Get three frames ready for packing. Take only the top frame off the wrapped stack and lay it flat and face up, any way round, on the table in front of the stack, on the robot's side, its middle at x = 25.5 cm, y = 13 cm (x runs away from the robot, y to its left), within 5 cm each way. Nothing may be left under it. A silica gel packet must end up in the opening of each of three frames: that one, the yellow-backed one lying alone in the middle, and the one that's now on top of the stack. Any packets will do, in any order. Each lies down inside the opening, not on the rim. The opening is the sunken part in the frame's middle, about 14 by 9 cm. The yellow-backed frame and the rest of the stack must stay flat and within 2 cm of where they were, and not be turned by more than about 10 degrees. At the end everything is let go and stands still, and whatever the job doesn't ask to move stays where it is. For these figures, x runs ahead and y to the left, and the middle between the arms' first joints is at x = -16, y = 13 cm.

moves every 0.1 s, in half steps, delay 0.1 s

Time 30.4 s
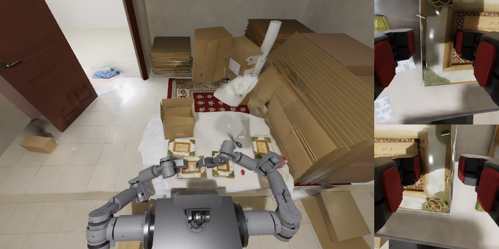C551 R539811387484594530599514508076e622728345 L489811385515594531599485495076e422750333

L500500500
R501498499
hold
R501498499
R501496499 L500500500500500500505
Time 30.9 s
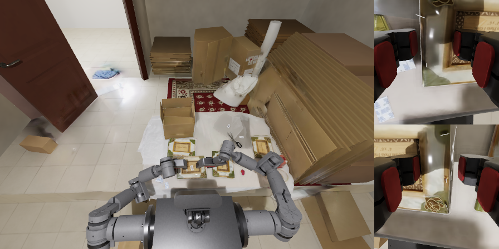C551 R539811387484594530599514508078e622728345 L489811385515594531599485495076e422750333

R503496497
R501498499
L500500500500500500505
R500500500500500500508
R500500500500500500506
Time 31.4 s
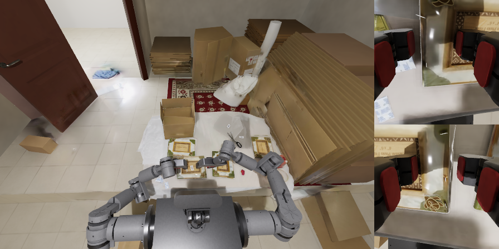C551 R540811387484594530599514508080e622727345 L489811385516594531599485495076e422750333

hold
L500500500500500500505
R500500500500500500510
hold
L500500500500500500505
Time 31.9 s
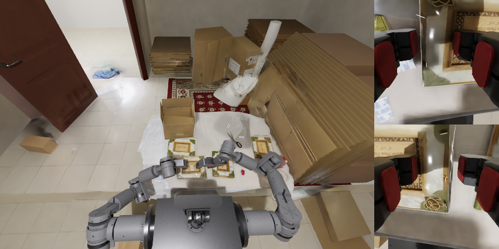C551 R540811387484594530599514508075e622727345 L489811385516594531599485495076e422750333

R500500500500500500508
R500500500500500500505
hold
L500500500500500500505
R500500500500500500511
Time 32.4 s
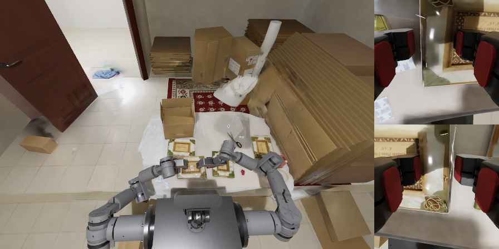C551 R540811387484594530599514508074e622727345 L489811385516594531599485495078e422750333

hold
L500500500500500500506
R500500500500500500506
R500500500500500500508
hold
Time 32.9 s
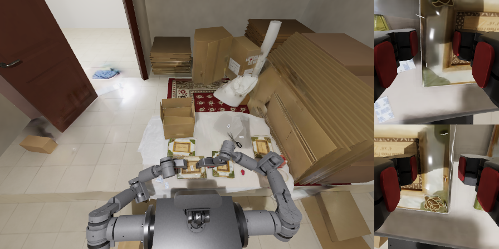C551 R540811387484594530599514508081e622727345 L489811385516594531599485495075e422750333

hold
R500498500500500500507
hold
hold
hold
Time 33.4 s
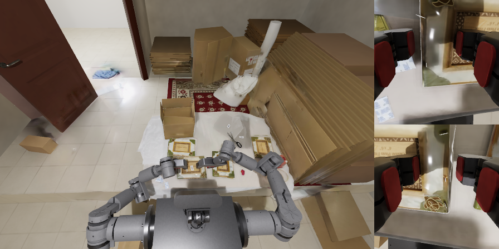C551 R540811387484594530599514508072e622727345 L489811385516594531599485495080e422750333

R500500500500500500509
hold
hold
R500500500500500500508
R500500500500500500506
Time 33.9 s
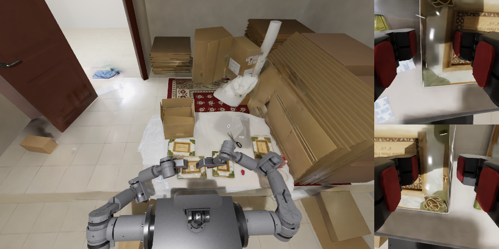C551 R540811387484594530599514508080e622727345 L489811385516594531599485495073e422750333

L500500500500500500505
hold
R500500500500500500510
L500500500500500500506
hold
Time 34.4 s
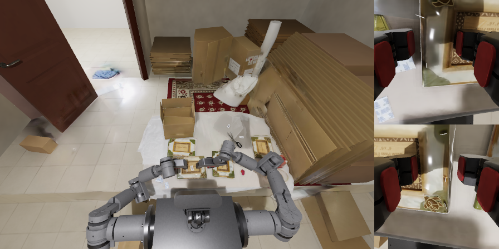C551 R540811387484594530599514508074e622727345 L489811385516594531599485495080e422750333

R500500500500500500508
R500500500500500500506 L500500500500500500505
hold
hold
R500500500500500500506
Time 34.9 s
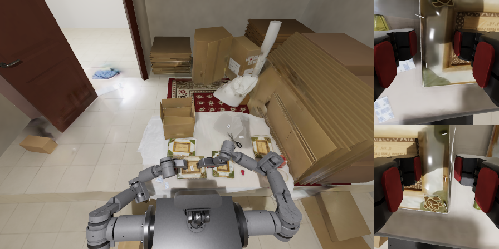C551 R540811387484594530599514508074e622727345 L489811385516594531599485495073e422750333

R497500500500500500507 L500500500500500500509
R496500499 L501500499
R496500499 L501502499
R496500501500500500508 L501502501500500500505
R496500501
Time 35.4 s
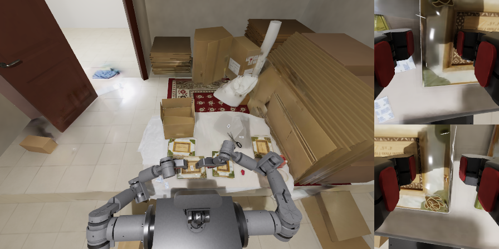C551 R539811387484594530599514508085e622727345 L489811385515594531599485495084e422750333

R497502500
R499504501500500500507
R499504501500500500505
hold
hold
